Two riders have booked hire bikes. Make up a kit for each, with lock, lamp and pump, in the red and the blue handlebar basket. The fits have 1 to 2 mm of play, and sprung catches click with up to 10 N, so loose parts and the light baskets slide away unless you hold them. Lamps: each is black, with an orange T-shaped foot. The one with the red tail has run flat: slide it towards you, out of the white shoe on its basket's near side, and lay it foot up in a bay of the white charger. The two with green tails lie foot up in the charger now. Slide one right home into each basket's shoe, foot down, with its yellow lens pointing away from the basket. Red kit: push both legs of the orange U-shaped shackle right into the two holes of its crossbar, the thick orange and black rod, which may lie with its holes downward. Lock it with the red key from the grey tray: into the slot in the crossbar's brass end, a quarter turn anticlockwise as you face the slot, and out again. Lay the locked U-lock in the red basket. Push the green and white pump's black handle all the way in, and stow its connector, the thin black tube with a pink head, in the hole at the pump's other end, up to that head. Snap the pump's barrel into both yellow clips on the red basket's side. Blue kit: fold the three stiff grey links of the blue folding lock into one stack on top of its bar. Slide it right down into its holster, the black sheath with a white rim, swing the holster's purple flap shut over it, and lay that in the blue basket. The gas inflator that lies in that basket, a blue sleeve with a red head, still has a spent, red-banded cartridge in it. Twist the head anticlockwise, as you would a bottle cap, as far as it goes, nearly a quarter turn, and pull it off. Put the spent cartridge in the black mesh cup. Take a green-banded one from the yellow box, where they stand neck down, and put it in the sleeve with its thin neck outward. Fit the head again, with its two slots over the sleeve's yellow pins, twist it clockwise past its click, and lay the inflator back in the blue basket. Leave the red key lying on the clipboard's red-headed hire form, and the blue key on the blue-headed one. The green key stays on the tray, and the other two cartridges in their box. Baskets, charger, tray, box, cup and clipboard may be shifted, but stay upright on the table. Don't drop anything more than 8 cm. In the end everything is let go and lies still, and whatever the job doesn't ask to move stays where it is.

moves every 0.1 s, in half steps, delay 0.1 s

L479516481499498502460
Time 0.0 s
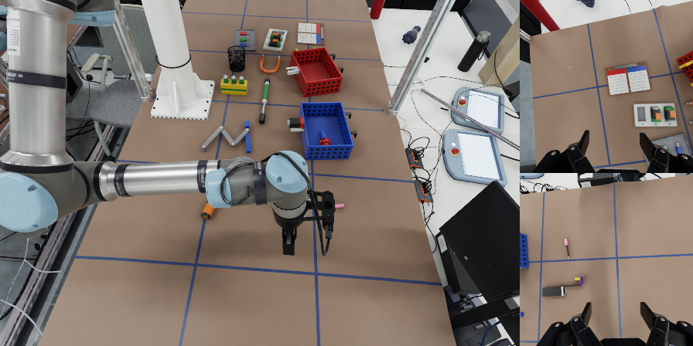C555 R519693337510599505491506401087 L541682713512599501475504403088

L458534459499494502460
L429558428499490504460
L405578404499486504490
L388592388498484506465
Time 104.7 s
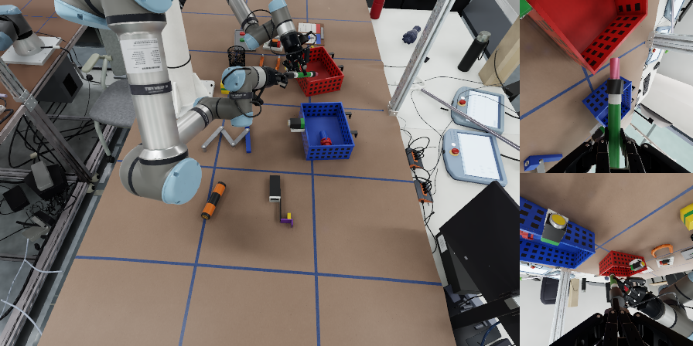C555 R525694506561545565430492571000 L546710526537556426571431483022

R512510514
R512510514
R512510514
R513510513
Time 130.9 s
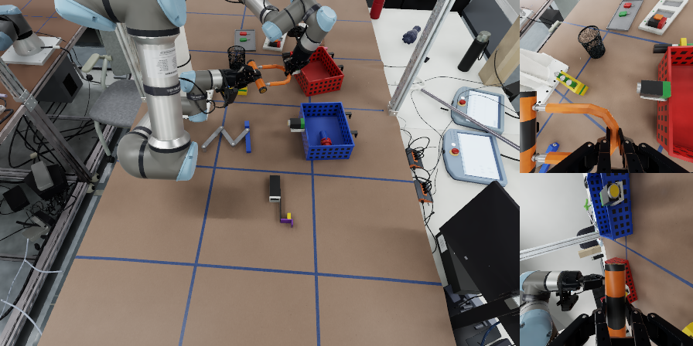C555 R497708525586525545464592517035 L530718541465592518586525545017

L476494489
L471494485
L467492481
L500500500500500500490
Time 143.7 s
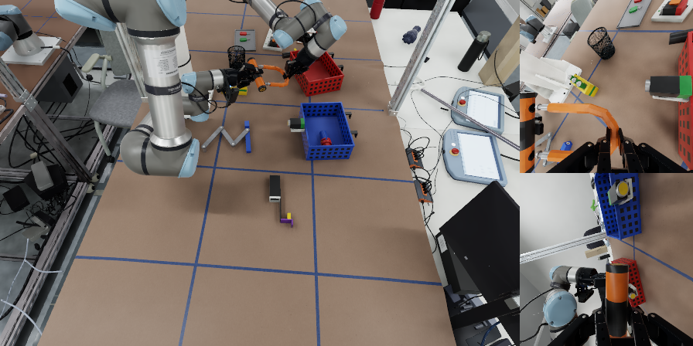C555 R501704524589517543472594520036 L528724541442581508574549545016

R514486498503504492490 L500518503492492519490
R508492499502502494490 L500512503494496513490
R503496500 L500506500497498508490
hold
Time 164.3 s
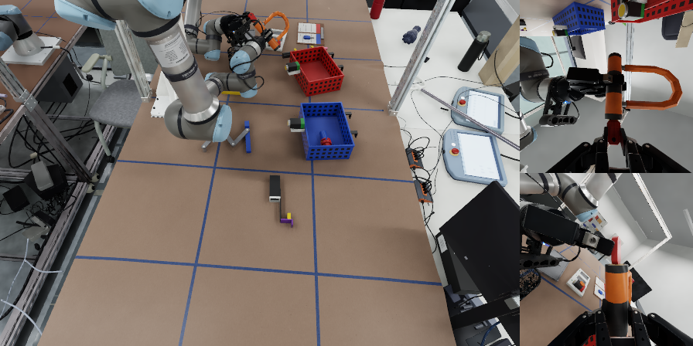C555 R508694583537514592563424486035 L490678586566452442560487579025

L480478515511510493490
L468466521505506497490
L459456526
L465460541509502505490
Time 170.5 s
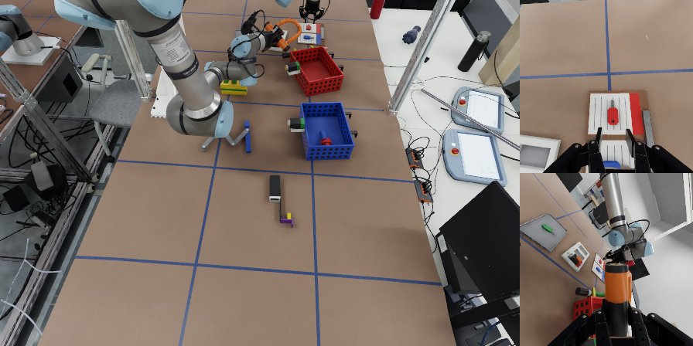C555 R526700587558537572551414503035 L571736684504595530599501483046

R662550519406554464490 L454404313467568507500
R653546517411552465490 L450406302465574508500
R642542518414548467490 L448408298464576507500
R602530513437536476490 L447408297464578507500
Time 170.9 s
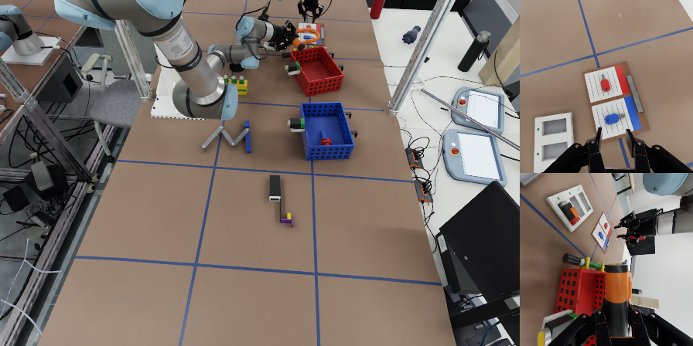C555 R545706589578548540541413526035 L566724662508599514590499456046

R568518508457524484490 L447410297463578509500
R536508503476512491490 L448408292463578509500
R517506501488506496490 L448408292463578509500
R507504501494502498490 L447408294463578509500
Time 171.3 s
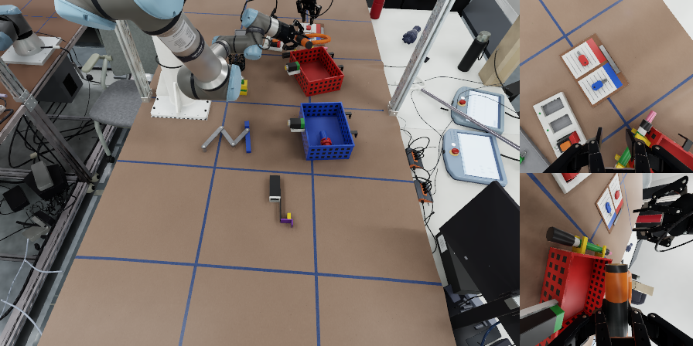C555 R553708590584548524538415537035 L560712635506600494569492428046

R503502500 L448408295464576507500
L452418316467568507500
L457428338471560505500
L468450385479544504500
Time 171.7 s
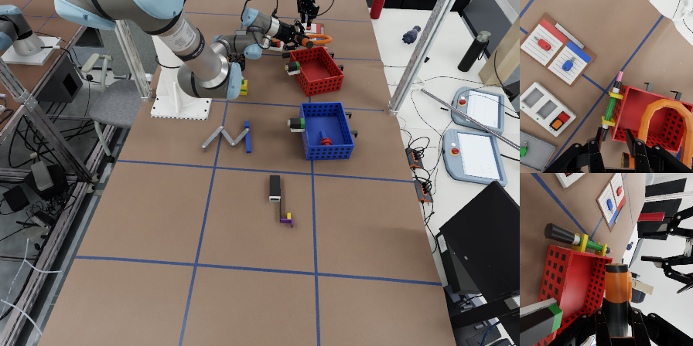C555 R554708590585548523538416538035 L555703615500598481548483414046

L479468424486528502500
L486482456492516501500
L493492477496508502500
L496496486
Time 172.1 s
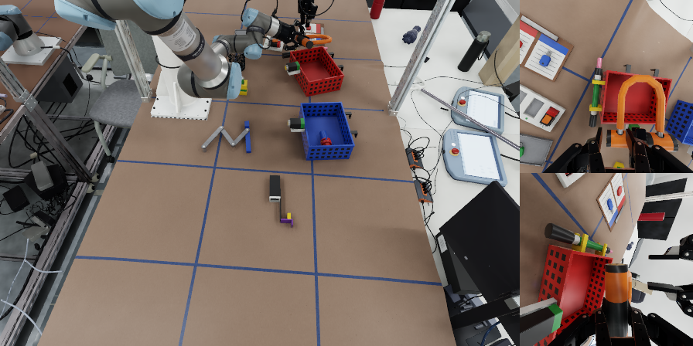C555 R554708590585548523538416538035 L553699607497597476538479410046

L496498492
L498500496
hold
hold
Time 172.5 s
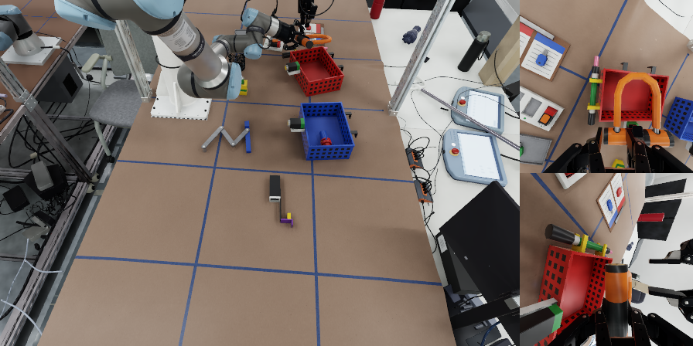C555 R554708590584548523538416538035 L552698605496597475537478410046

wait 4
L506520489498500499494
L511538476498502499494
L509556469497502498494
L509568466
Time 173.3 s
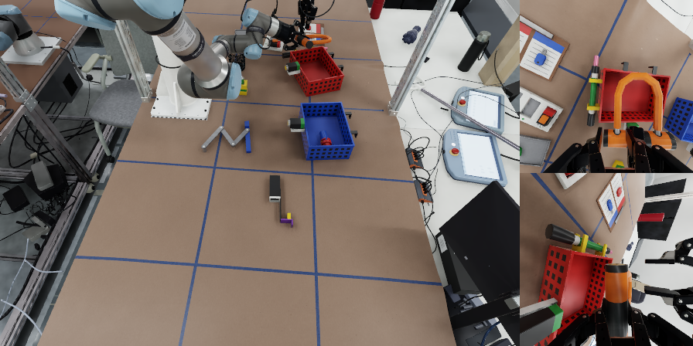C555 R554708590584548523538416538035 L553701604496597475537478410044

L505566471
L501560476
L501542483
L500526490
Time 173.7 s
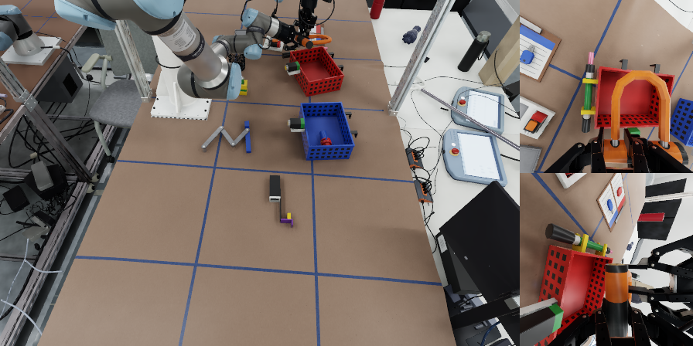C555 R554708590584548523538416538035 L553709601496597474537477410040

L501514493
L501506496
hold
hold
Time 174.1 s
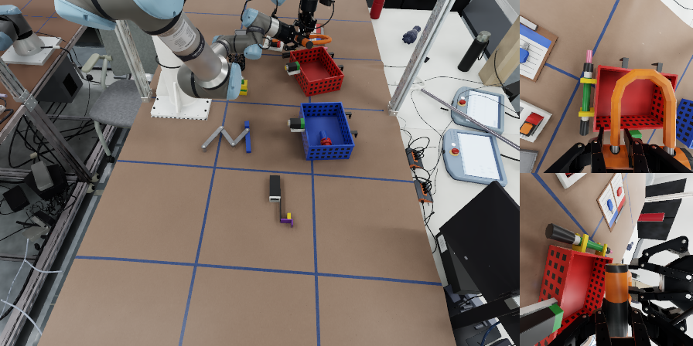C555 R554708590584548523538416538035 L554711600496597474536477410040

hold
hold
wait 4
L499498502500500500461
L499498502500500500461
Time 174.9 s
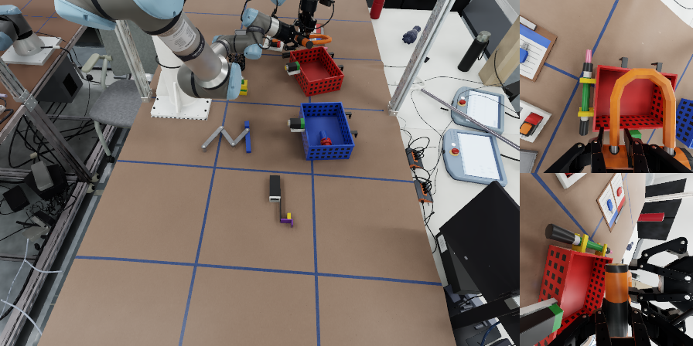C555 R554708590584548523538416538035 L553711600496597474536477410040

L500500503500500500461
L500500503
L500502503500500500468
L502502501500500500484
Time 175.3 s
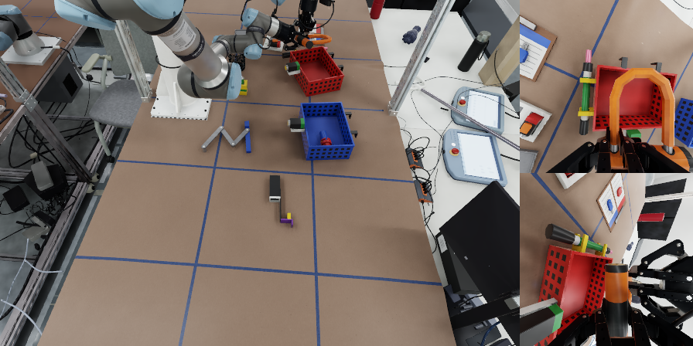C555 R554708590584548523538416538035 L553711600496596474536477410017

L502502501500500500484
L500502500500500500484
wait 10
R500500500500500500522
R500500500500500500522
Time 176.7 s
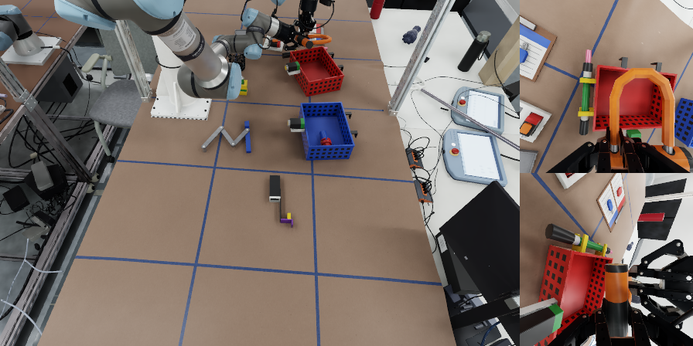C555 R554708590584548523538416538035 L553711600496596474536477410017

R500500500500500500522
R500500500500500500522
R500500500500500500521
R500500500500500500505
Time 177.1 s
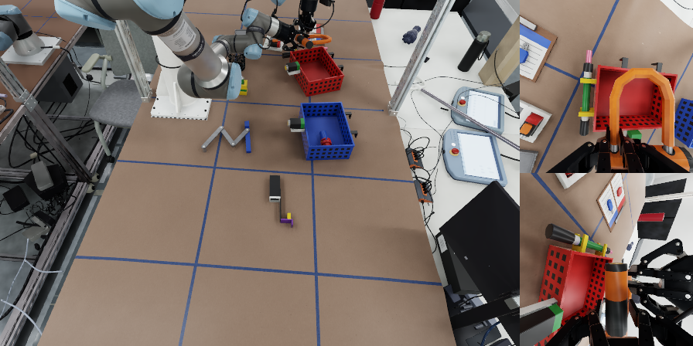C555 R554708590584548523538416538057 L554711600496597474536477410017

hold
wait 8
R475486493 L502486501
R450472486 L502474504502498501490
R429460461499500504500 L506484492505478504490
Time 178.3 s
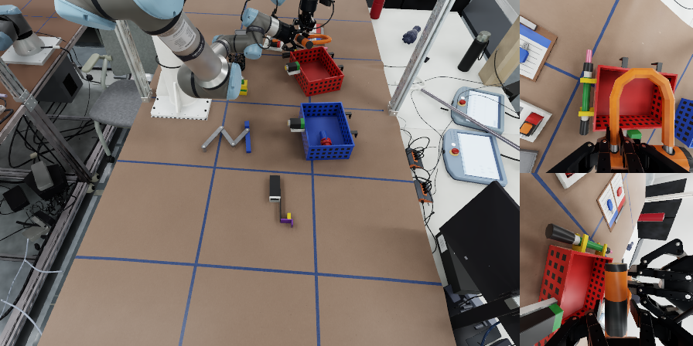C555 R552706590585548523538416538057 L553710600496597474537477410017

R413454439498502509500 L513496480509458507490
R426464390495502519500 L519514464514434511490
R442472351494504526500 L520532449517418514490
R457482320493504535500 L519544441520406516490
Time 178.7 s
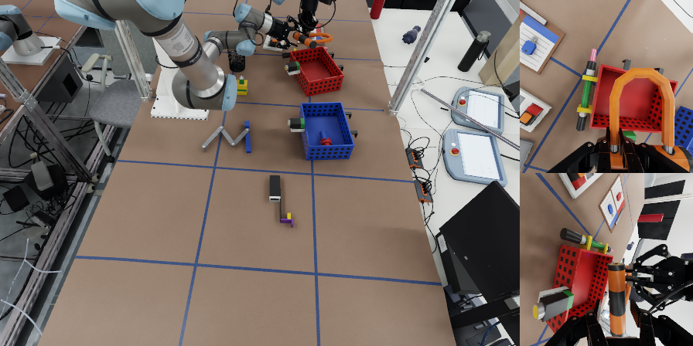C555 R543701579581554522543419539057 L555711596498598478557483420017

R470486300492504539500 L520550437519400518490
R476488289490506541500 L519554434521398519490
R478490286490506541500 L521554432521396519490
R480490285490506541500 L521556432521396519490
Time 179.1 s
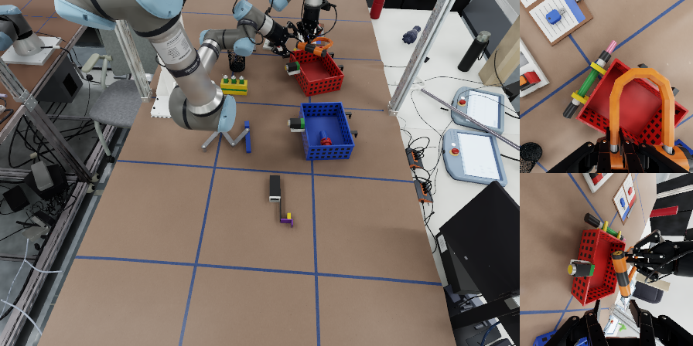C555 R540700559573566519555427540057 L557716589498599485583493445017

R480490285492506542500 L519556431522396517490
R480490285492506542500 L518552435520402516490
R478490286492506542500 L517548440520408516490
R481490309493506538500 L512536456514432511490
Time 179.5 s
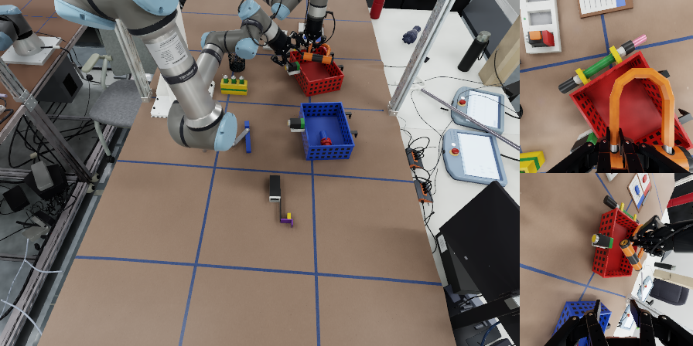C555 R538698533561578515568439541057 L559722580495600492599503484017

R484492331494504533500 L508524473511454509490
R488494380494504523500 L506514487506474505490
R493496423496502515500 L504508495503488502490
R495500455498502509500 L503506500502494501490
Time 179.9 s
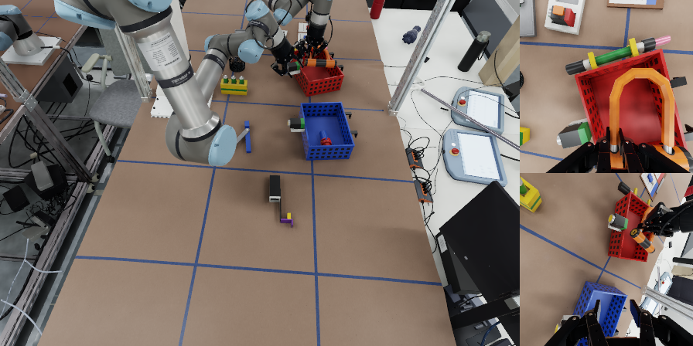C555 R536697515551585512575449541057 L560725577493600495600507503017

R497500478 L502504501
R498502486
R499502492
R499502494
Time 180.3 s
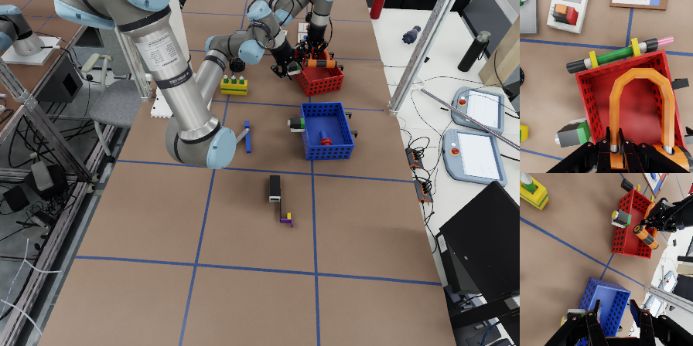C555 R536697512549586512577451541057 L560725577493600495600507504017

hold
hold
hold
hold
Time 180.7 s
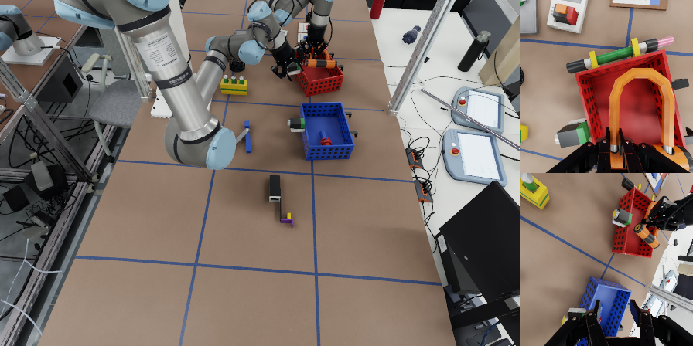C555 R536697512549586511577451541057 L560725577493600495600507504017

hold
L505520491
L511540483498502499490
L511566483
L510584485
L506596489
L504604495
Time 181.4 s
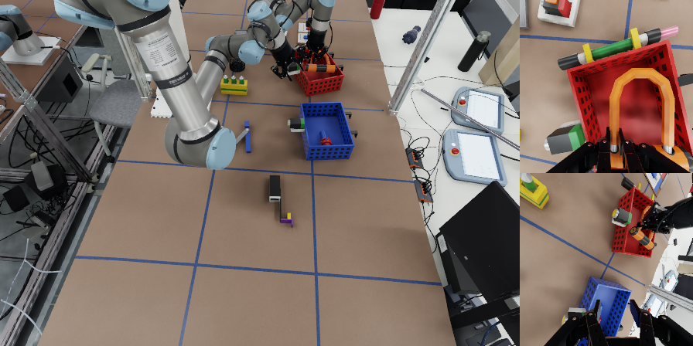C555 R536697512549586511577451541057 L562733575494600494600507503017

L502592497
L501578498
L501558498
L500544497
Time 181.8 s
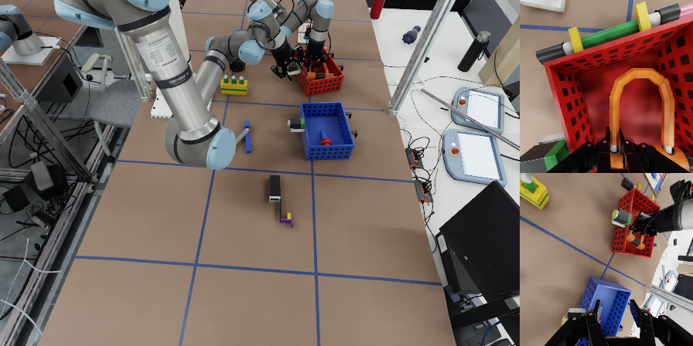C555 R536697512549586511577451541057 L562744575494600494600507503017

L500528497
L500518497
L500510500
L500506500
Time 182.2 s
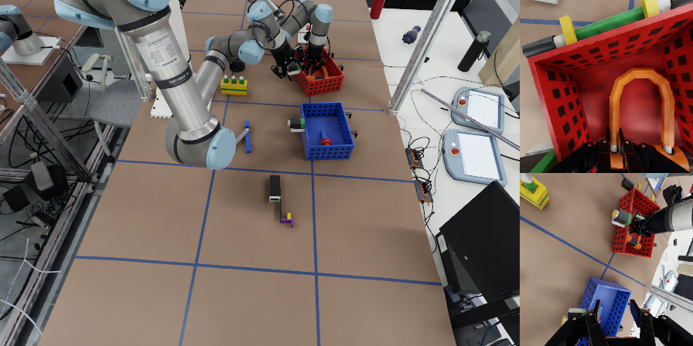C555 R536697512549586512577451541057 L562747575494600494600507503017

hold
hold
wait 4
R500500500500500500490 L501498498500500500514
R500500500500500500490 L500498500500500500514
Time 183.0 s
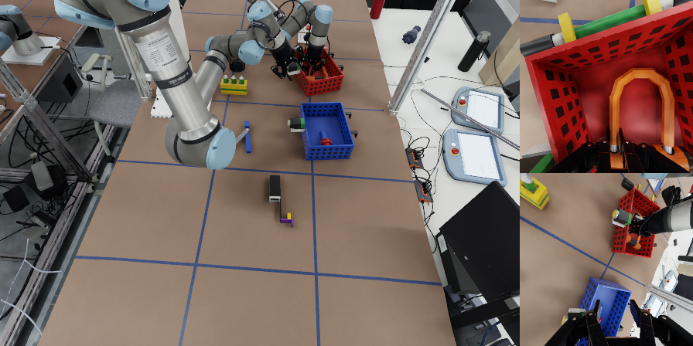C555 R536697512549586512577451541057 L562748575494600494600506503017

R500500500500500500490 L500500500500500500514
L500500500500500500514
L500500500500500500514
hold
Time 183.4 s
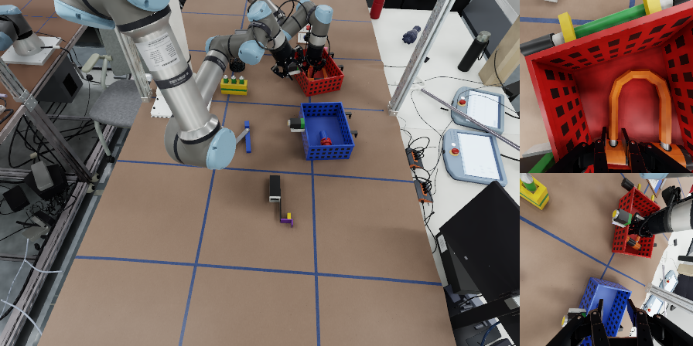C555 R536697512549586512577451541047 L562747575494600494600506503031

hold
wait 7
R512504492489478501500
R524506486478458503500
R537510476466436504500
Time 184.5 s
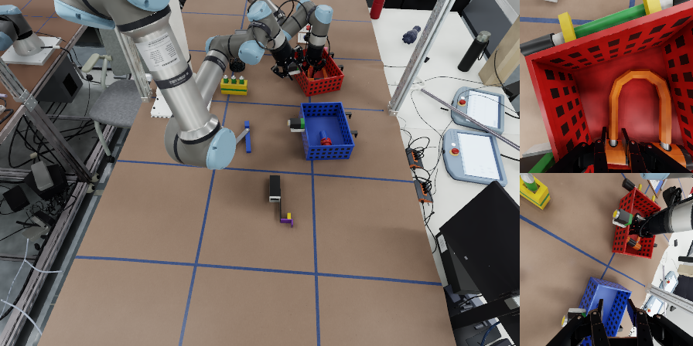C555 R536698511548587512574453549047 L562747575494600494600506503031

R546512471458420505500
R550518466454408507500 L500466500
R553522463454402507500 L500432500
R554530458455398508500 L500392500
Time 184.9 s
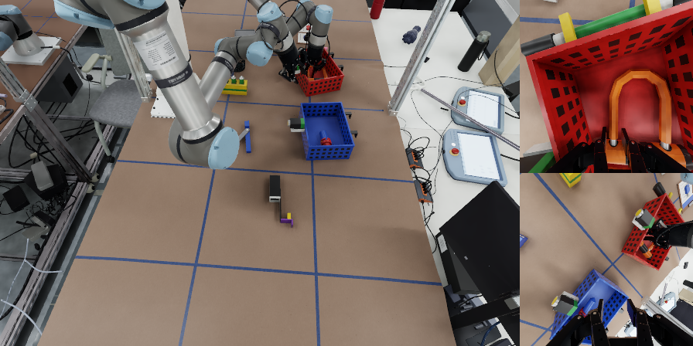C555 R541700508542590511555465575047 L561746574494600494600507503031

R555538454455396508500 L502366504
R554542451460394509500 L502348504
R554546448463394509500 L501336506
R554548445465392508500 L472362493512498502500
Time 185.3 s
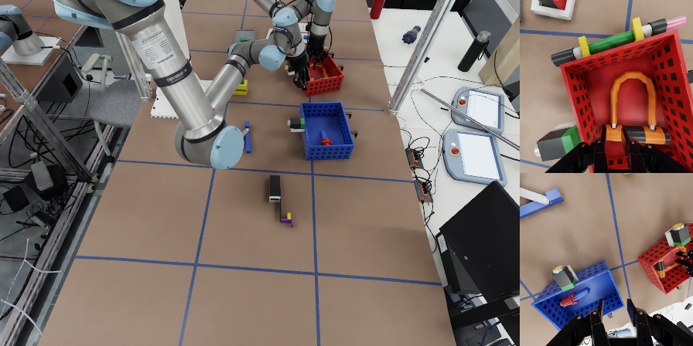C555 R547705503534593511518482597047 L562730574494600494600507503031

R553550443468392508500 L445390482522494505500
R553548440471390508500 L396436458541488507500
R550548437474390507500 L355472438557482509500
R549546435479388507500 L320500424568478511500
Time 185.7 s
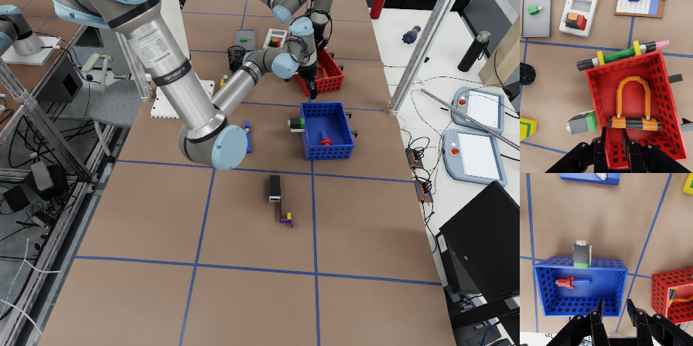C555 R553711496525596512473495596047 L554718571491600505599508507031

R549544432482388506500 L301516416576476514500
R549544429485386506500 L291522413578476514500
R547544428489386504500 L286524412581476514500
R547546425492386504500 L285526411583476515500
